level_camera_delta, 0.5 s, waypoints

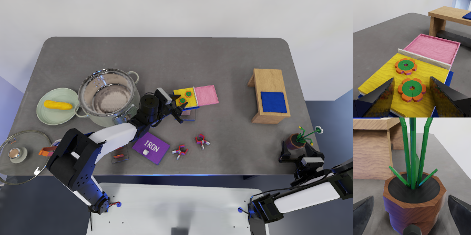R 505 821 250, -1 18 98, 100 1 1, 87. L 24 718 402, 73 32 60, 64 0 -77, 41. Camera 855, 0 91 41, 100 0 0

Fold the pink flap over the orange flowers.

R500495480500500500501 L494485494500500500501
